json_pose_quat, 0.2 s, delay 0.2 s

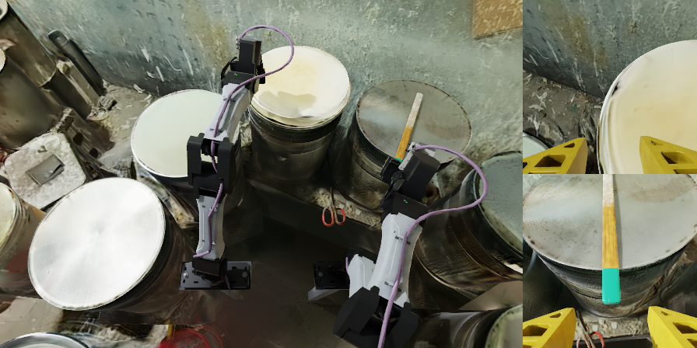R 261 -340 994, 74 -40 -55, -47 -88 0, 47. L 605 99 1045, 85 4 -53, 4 -100 -1, 34. Camera -122 45 1694, 46 2 -89, 0 -100 -2
{"right": {"position": [0.261, -0.340, 0.994], "rotation": [0.116, 0.852, -0.215, 0.462], "gripper": 0.047}, "left": {"position": [0.605, 0.099, 1.045], "rotation": [0.014, -0.874, -0.017, -0.486], "gripper": 0.034}}

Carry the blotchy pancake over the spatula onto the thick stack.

{"left": {"position": [0.605, 0.099, 1.049], "rotation": [0.012, -0.870, -0.017, -0.492], "gripper": 0.035}}
